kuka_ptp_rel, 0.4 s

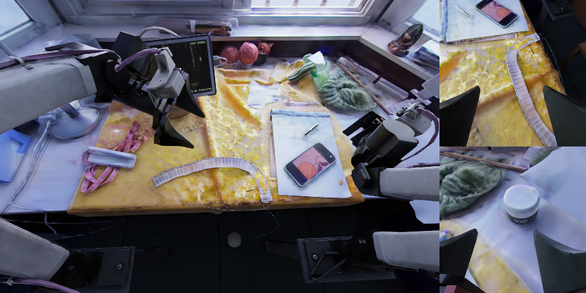R joints -11 91 17 58 34 15, 328 -482 63, 68 -70 -23, -73 -68 -10, 81. L joints -23 106 84 -52 70 71, 292 47 171, -27 -90 -33, -96 28 1, 87. Camera 55 4 547, 44 -3 -90, -4 -100 2

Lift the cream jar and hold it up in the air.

R: PTP_REL {A1 -2.30, A2 5.51, A3 2.50, A4 3.46, A5 -2.22, A6 -1.29}
R: GRIP(80.7)
